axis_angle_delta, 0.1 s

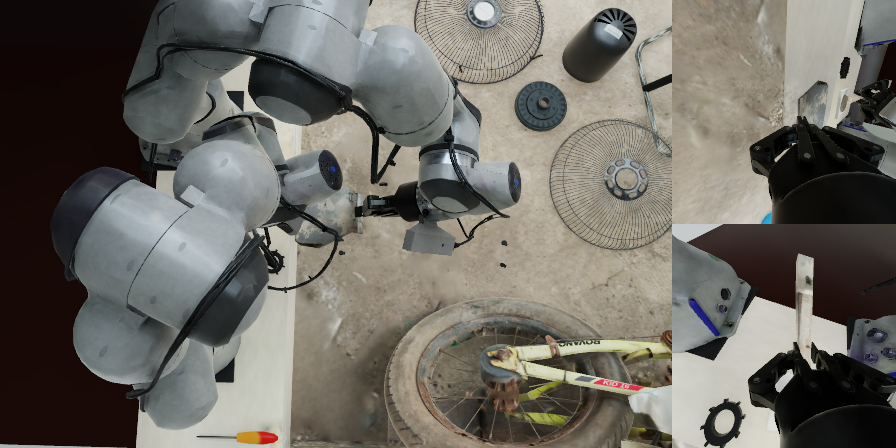R 1 20 213, -71 -13 -69, -28 95 11, 23. L 305 45 180, -71 -3 -71, -71 -3 71, 2. Camera 245 -194 1438, 1 17 -99, 100 1 1

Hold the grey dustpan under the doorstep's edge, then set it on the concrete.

right position: 2.0 0.0 0.2; rotation: -0.01 -0.87 -0.49 1.7; gripper: 0.0
left position: 0.0 0.0 -0.1; rotation: 0.15 0.98 -0.14 0.2; gripper: 0.0
